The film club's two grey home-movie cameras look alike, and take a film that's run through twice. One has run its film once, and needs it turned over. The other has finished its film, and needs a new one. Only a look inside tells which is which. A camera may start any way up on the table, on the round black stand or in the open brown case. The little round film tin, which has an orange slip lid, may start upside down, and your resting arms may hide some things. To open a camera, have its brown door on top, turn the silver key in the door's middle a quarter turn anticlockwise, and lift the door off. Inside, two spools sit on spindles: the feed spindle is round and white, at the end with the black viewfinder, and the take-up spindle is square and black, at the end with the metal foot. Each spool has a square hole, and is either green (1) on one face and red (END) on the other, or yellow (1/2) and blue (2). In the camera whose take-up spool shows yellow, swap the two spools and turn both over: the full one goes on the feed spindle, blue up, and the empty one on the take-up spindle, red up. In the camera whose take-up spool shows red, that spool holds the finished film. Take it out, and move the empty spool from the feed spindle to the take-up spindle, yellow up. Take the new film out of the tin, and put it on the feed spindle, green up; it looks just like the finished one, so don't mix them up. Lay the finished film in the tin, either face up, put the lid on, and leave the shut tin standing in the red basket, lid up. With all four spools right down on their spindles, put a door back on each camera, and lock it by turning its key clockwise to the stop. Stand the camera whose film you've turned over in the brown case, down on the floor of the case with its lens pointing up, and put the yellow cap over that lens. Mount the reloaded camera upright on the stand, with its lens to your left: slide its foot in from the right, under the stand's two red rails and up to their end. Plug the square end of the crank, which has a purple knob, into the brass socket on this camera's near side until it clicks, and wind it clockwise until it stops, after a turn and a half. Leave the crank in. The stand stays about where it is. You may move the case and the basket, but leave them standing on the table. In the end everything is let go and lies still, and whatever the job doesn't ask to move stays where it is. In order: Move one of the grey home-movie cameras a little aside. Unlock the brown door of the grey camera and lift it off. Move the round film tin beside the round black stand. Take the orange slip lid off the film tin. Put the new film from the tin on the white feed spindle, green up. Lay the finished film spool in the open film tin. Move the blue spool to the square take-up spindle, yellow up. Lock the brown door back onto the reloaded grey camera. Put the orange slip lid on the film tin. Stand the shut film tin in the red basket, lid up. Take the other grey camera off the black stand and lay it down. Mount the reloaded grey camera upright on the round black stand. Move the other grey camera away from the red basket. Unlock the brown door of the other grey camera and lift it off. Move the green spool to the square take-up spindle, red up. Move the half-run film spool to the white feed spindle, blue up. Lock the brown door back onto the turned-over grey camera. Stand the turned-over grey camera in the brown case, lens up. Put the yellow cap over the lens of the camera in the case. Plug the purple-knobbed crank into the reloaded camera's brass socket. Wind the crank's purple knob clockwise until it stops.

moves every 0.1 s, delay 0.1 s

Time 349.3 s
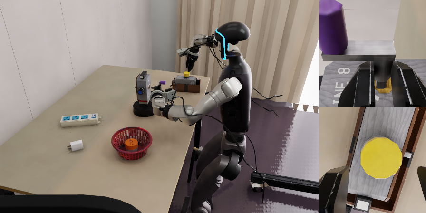C532 R541663612474597498492500600053e587617590 L495658547493502600501600498013e527650471

hold
hold
L500501503
L498502505501502500490
L498504506500503500490
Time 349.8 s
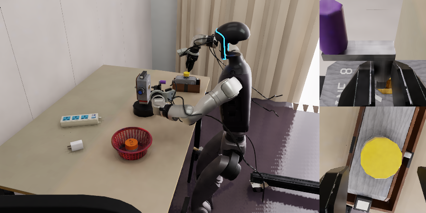C532 R541663612474597498492500600053e587617590 L495658548494500600500600500013e527650472

L497507505499503500490
L497508504499503500490
L497507503
L496507501
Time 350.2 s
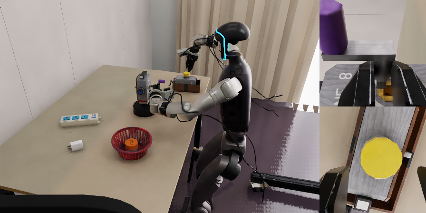C532 R541663612474597498492500600053e587617590 L494658550497500600500600500013e525648477

L495505500
L494504500
L493504500
L496505500
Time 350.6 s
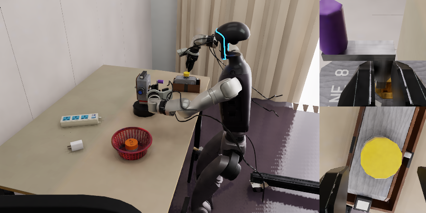C532 R541663612474597498492500600053e587617590 L492659550498499600500600501013e524647480

L497505499
L498504498
L498503499
L499503499
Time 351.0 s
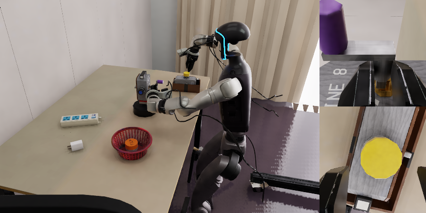C532 R541663612474597498492500600053e587617590 L492659550498500600500600500013e524646481

L499503499
L499502499
L499502499
hold
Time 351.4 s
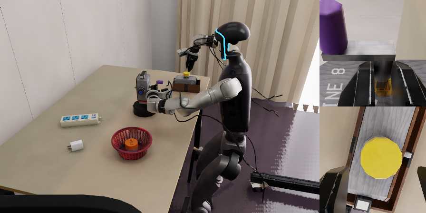C532 R541663612474597498492500600053e587617590 L492660550498501600500600499013e524646481

hold
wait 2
L497500501500498499490
L494500501500496499490
L494500501500496499490
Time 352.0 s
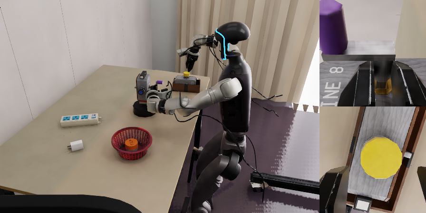C532 R541663612474597498492500600053e587617590 L491660550496501600500600499014e524646481

L493499502
L491499503
L493500502
L494501501
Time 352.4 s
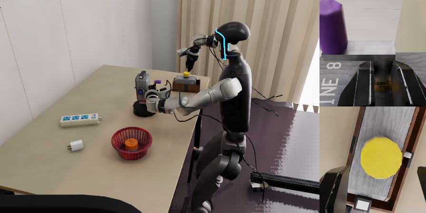C532 R541663612474597498492500600053e587617590 L488660551493501600501600499014e523645484

L494500501
L494500501
L495500499499499500490
L495500499
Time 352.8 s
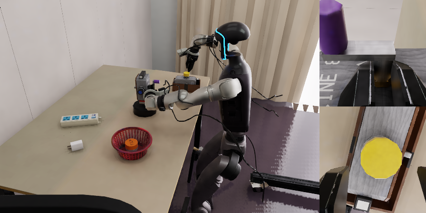C532 R541663612474597498492500600053e587617590 L487660552494501600502600499013e523642489

L496500500
L496500500
L496500500
L496500500
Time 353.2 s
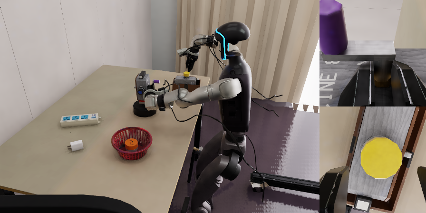C532 R541663612474597498492500600053e587617590 L487660552494501600503600499013e523642491

L497500500
L497500500
L497500500
L497500500
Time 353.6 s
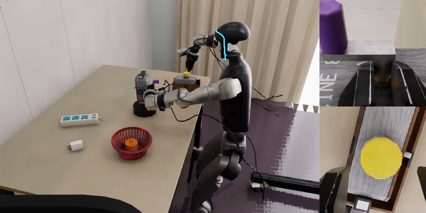C532 R541663612474597498492500600053e587617590 L487660552494501600503600499013e523641491

L497500500
L497499500500499502532
L497500500500499502532
L497501500499499502524
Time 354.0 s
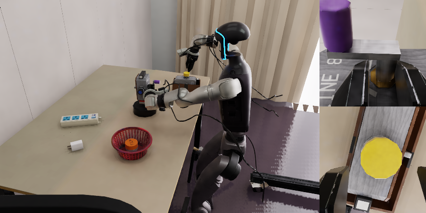C532 R541663612474597498492500600053e587617590 L488659552495499600502600501039e523641491

L496504499498498501506
L497503498
L497503498
L497503498
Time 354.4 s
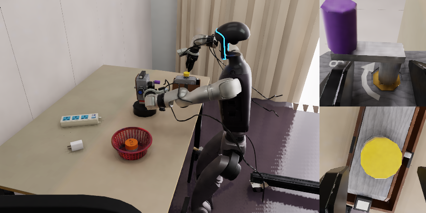C532 R541663612474597498492500600053e587617590 L488659552495500600501600500043e523641491

L496503497
L496503497
L496502489
L497503481
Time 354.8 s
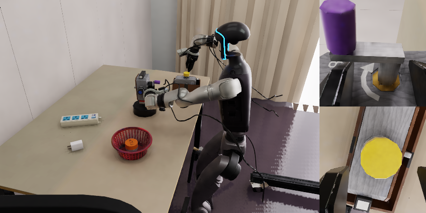C532 R541663612474597498492500600053e587617590 L488659552495501600501600500044e523642489

L496494470503497500500
L497483467508496501500e505508460
L501481479508499500500
L504480483513498499500
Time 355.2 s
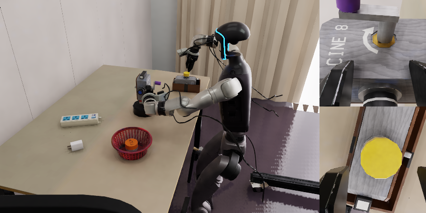C532 R541663612474597498492500600053e587617590 L484657540488497599500600502044e524646476

L506479483517497497500
L508480485520494496500
L511478493521493495500
L516483508520493493500
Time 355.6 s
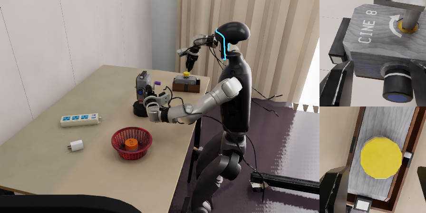C532 R541663612474597498492500600053e587617590 L486654535480480596504598521044e528651469

L517486515520492492500
L518492524517493492500
L516497524512494493500
L514499522508495494500
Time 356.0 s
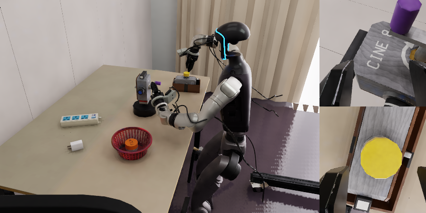C532 R541663612474597498492500600053e587617590 L492652542468465588511591540044e534659468

L513501518506496496500
L511501513504499498500
L506499511
L502497509
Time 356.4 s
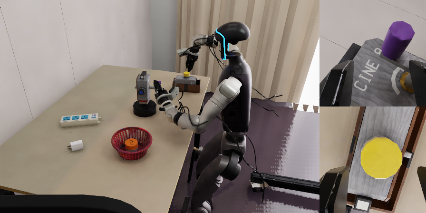C532 R541663612474597498492500600053e587617590 L494652547463462585513588545044e537663472

L501496510e501503509
L502498507e502504506
L502496505
L501496505
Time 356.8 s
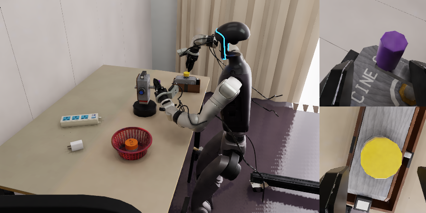C532 R541663612474597498492500600053e587617590 L493651549463462585513588545044e536663475

L500495507
L499495508
L500497505
L502498503
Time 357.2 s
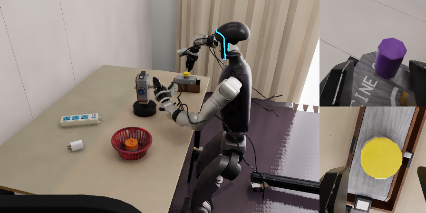C532 R541663612474597498492500600053e587617590 L493650552464462585513588545044e535663476

L502499501
L502499501
L502499501
L502499501
L502499501
L502499500
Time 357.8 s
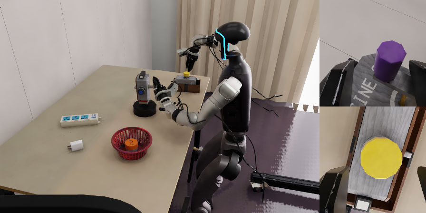C532 R541663612474597498492500600053e587617590 L493650552464462585513588545044e535663477

hold
L503499502501496500500
L505500504502492500500
L505499505503490501500
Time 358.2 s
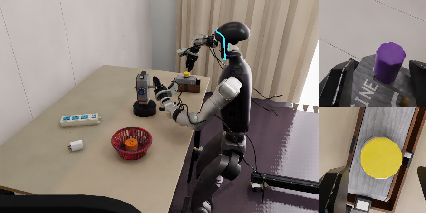C532 R541663612474597498492500600053e587617590 L493650552460461583512588547044e536664477

L503498503502494501500
L503498502
L503500501
L503501501
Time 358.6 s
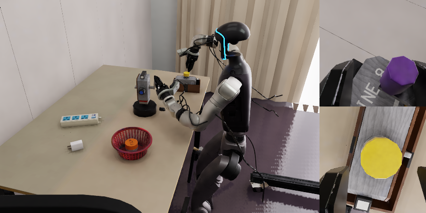C532 R541663612474597498492500600053e587617590 L493649553455459580508587549044e538665478

L503502501
L503502501
L502502501
L502501501
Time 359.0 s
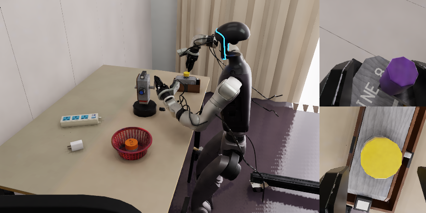C532 R541663612474597498492500600053e587617590 L494649553456459580508587549044e538666478

hold
hold
hold
L500500500500500500460
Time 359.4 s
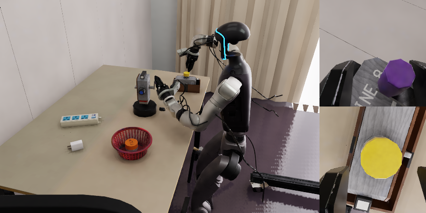C532 R541663612474597498492500600053e587617590 L494649553456459580508587549044e538666478

L500500500500500500460
L500500500500500500470
L500500500500500500484
L500500500500500500484
